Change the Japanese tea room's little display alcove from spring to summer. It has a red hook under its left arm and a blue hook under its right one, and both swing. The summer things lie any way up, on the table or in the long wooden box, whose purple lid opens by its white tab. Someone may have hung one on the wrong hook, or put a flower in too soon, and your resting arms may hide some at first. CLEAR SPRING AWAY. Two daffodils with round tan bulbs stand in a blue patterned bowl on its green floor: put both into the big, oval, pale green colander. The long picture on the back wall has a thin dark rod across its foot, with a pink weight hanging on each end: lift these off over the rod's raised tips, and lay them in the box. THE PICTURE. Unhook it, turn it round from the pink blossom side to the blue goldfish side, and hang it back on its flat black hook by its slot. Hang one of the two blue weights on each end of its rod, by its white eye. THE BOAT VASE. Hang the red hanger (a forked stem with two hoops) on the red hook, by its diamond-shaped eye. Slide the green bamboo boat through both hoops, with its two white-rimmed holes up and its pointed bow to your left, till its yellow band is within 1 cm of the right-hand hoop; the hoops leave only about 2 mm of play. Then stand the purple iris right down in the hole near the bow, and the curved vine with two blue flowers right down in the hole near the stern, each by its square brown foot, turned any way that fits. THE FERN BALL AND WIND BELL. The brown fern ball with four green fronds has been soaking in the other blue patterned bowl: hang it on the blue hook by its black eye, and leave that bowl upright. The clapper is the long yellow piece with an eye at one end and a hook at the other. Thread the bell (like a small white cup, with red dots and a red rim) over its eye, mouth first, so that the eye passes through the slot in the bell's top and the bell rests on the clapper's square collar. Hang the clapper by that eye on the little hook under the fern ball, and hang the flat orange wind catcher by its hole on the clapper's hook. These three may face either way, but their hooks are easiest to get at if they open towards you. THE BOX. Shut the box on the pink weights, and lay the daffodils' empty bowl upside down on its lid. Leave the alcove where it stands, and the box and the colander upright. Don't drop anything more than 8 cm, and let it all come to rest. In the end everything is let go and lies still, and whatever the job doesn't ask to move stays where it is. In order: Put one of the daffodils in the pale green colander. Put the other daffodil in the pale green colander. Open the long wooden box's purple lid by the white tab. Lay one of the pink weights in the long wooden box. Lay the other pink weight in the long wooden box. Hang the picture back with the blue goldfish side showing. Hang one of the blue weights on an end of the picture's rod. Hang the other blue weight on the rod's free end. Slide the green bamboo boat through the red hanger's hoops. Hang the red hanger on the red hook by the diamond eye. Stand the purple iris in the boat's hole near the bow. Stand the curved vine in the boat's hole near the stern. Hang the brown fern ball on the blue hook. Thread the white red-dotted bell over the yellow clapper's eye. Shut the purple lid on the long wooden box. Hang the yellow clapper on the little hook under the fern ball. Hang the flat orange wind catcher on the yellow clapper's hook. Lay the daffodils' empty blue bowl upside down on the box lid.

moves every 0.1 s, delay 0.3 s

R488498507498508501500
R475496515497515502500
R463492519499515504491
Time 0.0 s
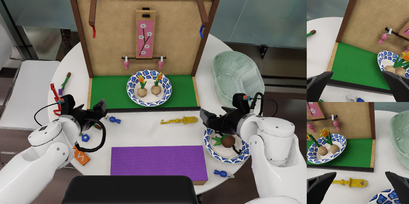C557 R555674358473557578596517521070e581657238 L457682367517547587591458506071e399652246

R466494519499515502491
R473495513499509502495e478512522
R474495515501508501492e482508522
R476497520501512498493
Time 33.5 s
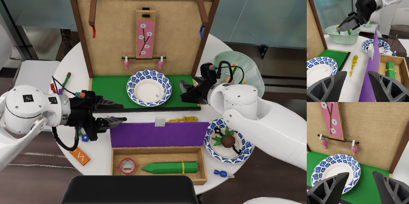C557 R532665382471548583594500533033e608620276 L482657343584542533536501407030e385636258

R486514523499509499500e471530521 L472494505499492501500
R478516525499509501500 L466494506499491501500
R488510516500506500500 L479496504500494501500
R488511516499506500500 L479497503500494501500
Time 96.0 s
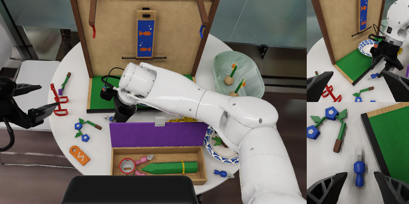C557 R472705363460591511525499597038e558626317 L433649350558547567576500435070e375573245

R496506500
R497506500
R497507500500500499500e492495503
R497505499e493493504
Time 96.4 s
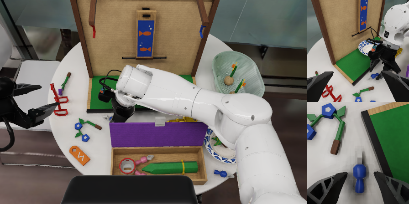C557 R471708364461591512526498597038e555624318 L433649350558547567576500435070e375573245

R499502500500499499463
R500501500500499500463
R499500500500500500479
R499500499500500500483
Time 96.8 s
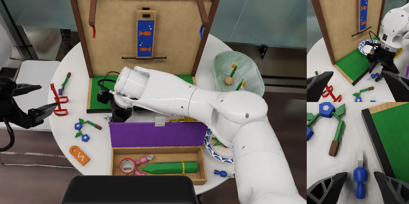C557 R470710364462592512526498597022e553623319 L433649350558547567576500435070e375573245

R500500499500500500483
R499500499500500500483
hold
R499500498
R499500498
R499500498
R499500498
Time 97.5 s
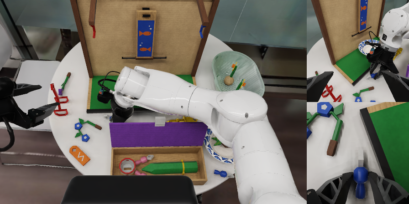C557 R470710365462592512526498597019e553623319 L433649350558547567576500435070e375573245

R499500498
R499500498
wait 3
R500486501
R500472501499500501490
R501475509497501509490
R504487514495502515490
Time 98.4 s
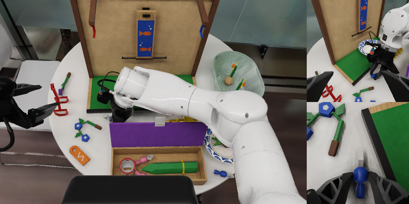C557 R471708364463592511526498597019e554623319 L433649350558547567576500435070e375573245

R512493517494503516490 L512502502498507496492
R512491515495502516490 L523504504496513492492
R514486512496502516490 L526503507496514490487
R514482508496502517490 L525502508497514490490
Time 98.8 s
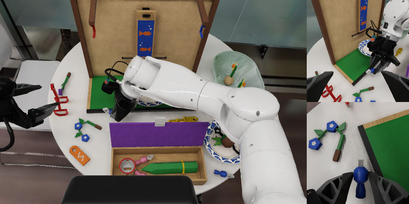C557 R471700368446584506526510596019e560621319 L435650350562547563572498431067e375578247

R516476503498501517490 L525502508497514490486
R517471498499501517490 L525502508497513490490
R510480496499500510490 L515499507499507493495
R506480493500499508490 L512499507499506494491
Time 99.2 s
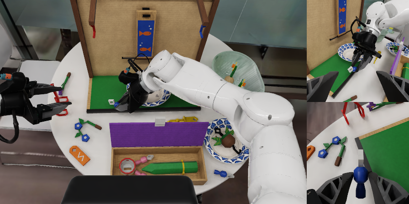C557 R477692371427569503524522595019e568622316 L447652351580540544554484417050e372596253

R504470488500498512490 L516501505498510494491
R508470490500499512490 L517501505497509493495
R504470489500499512490 L517502506497509493490
R501467487500498513490 L519503505497510493491
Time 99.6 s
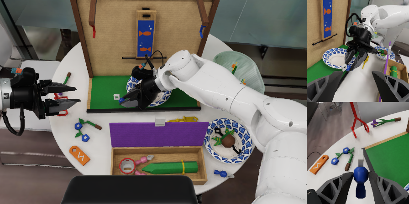C557 R480682368417555501519526595019e577622312 L454652353589533531540477411038e376613261

R502470488500498511490 L517502505497509494495
R500471490499499511490 L517502505498509494500
R498472491498500512490 L517502505498509493500
R498477492499500510490 L516503504497508494500
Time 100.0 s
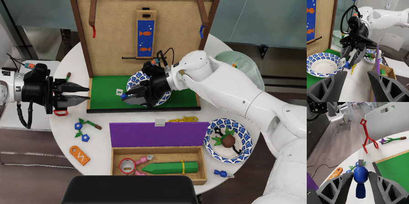C557 R482669364408540499513530595019e584621307 L461653355595525517524470408029e382624270

R499485494499499506490 L510502504498505497500
R498487496499499506490 L509501503499504497500
R498487497499500506490e501508495 L509501503499505496500
R498489497499500505490e501508495 L509502502498505497500
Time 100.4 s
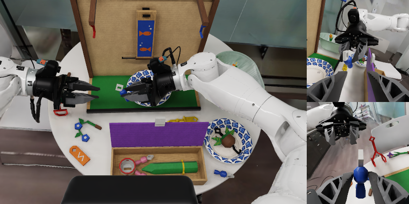C557 R481660361404527498508534594019e588622304 L467654356598518505511466407029e389630279

R498490497499500505490 L507501502499503498500
R498492498499500504490 L505501502499502498500
R499494498500500503490 L505501501499503498500
R499493498500500503490 L505501501499503498500
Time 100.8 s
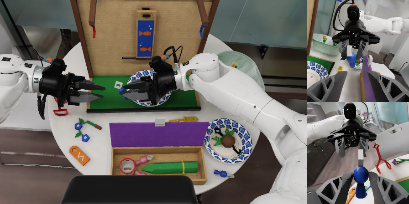C557 R480655360402520498505536593019e588624303 L470654357599514498503464407029e393631284

R499493498499500504490 L506500502e504496509
R498494498499499503490 L505501501499502499500e503495508
R499497499 L502501500
hold
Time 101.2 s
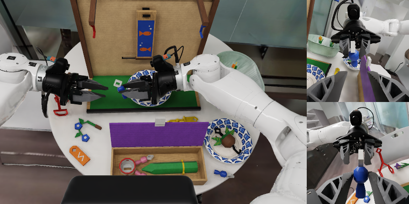C557 R480652359401515498504537593019e588625302 L472655357599511495499463407029e395632287

hold
hold
hold
hold
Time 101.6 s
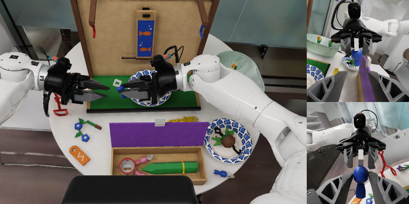C557 R480652359401514497503538593019e588625302 L472655357599511493498463407029e396631288

hold
L510501499
L518503498499499500500
L516503497
L512502497
L512501499
L511501498
L508502498
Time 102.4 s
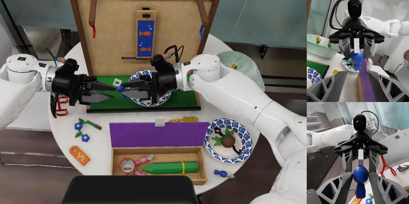C557 R480652359401514497503538593019e588625303 L478656357599511494499462408029e397632288

L507502499e498496501
L507502499e498496502
L506502499
L507501499499499500500
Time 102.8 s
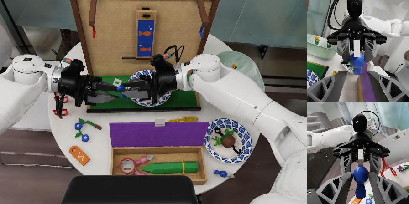C557 R480652359401514497503538593019e588625303 L482656357599510494498462408029e397633289

L505500499
L502500498500500500472
L500500500500500500472
L500500500500500500486
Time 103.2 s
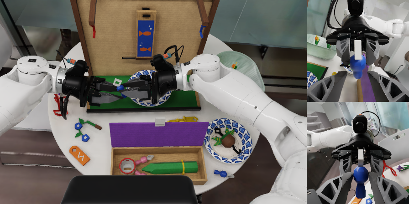C557 R480652359401514497503538593019e588625303 L485656357599510494499461408029e397632289

L500500500500500500488
L500500500500500500488
L500500500500500500488
hold
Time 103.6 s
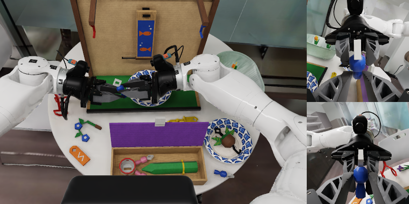C557 R480651359401514497503538593019e588625302 L485656357599510494499461408013e397632289

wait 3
R500500500501501500514
hold
R500500499500500500496
R500501498499499501489
R500501498500499501494
hold
hold
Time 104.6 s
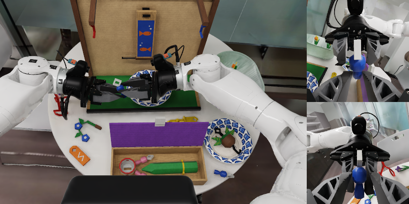C557 R480651359401514498503537593023e589625302 L485656357599510494499461408013e397632289

hold
R500501499499500499518
R500501499499500499518
R500500499500500500510
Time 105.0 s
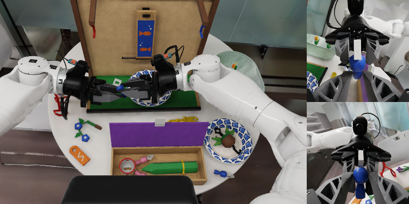C557 R480651359401513498503537593020e588625302 L485656357599510495499461408013e397632289

hold
hold
hold
R514497498
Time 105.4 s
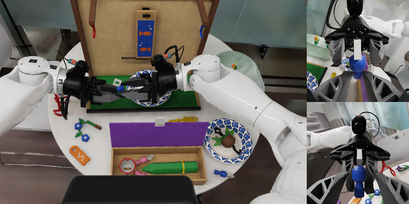C557 R480652359401514498503537593037e589624302 L485656357599510494499461408013e397632289

R529496499
R528496501
R528497500501503498500
R533497499501505497500
R529497498501505497500
R527498496502507495500 L501504507501495503490
